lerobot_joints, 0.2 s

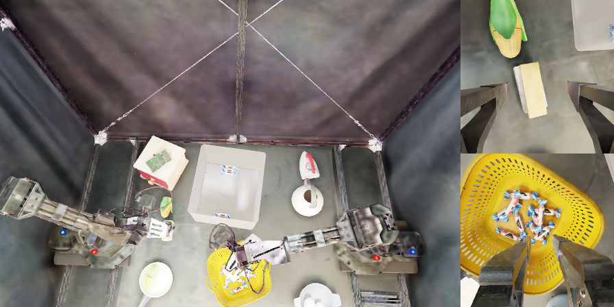R joints 11 18 0 -4 65 49, -77 -17 120, 4 12 -99, 81 -59 -4, 24. L joints -14 -32 65 38 49 -116, 44 263 86, 36 -32 -87, -21 -94 26, 62. Camera -220 12 1243, 43 1 -90, 2 -100 0
{"right_j1.pos": 11.3, "right_j2.pos": 17.8, "right_j3.pos": -0.1, "right_j4.pos": -3.6, "right_j5.pos": 65.3, "right_j6.pos": 48.6, "right_grip.pos": 39, "left_j1.pos": -13.5, "left_j2.pos": -31.7, "left_j3.pos": 65.3, "left_j4.pos": 37.8, "left_j5.pos": 49.4, "left_j6.pos": -116.5, "left_grip.pos": 99}

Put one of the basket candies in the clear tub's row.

{"right_j1.pos": 13.1, "right_j2.pos": 21.2, "right_j3.pos": 4.6, "right_j4.pos": -4.9, "right_j5.pos": 59.5, "right_j6.pos": 58.6, "right_grip.pos": 38, "left_j1.pos": -13.5, "left_j2.pos": -31.7, "left_j3.pos": 65.3, "left_j4.pos": 37.8, "left_j5.pos": 49.4, "left_j6.pos": -116.5, "left_grip.pos": 99}
